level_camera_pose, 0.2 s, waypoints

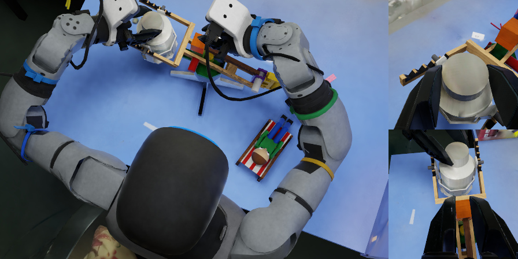R 19 730 337, -72 59 36, 45 0 89, 14. L -81 778 384, 79 49 37, 43 0 -90, 42. Camera 1008, 0 98 22, 100 0 0
R505683334428559536545500589014 L480694346579549537543500410042

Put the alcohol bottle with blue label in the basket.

R505683334428559537545500589014 L478701347579550536542500409001
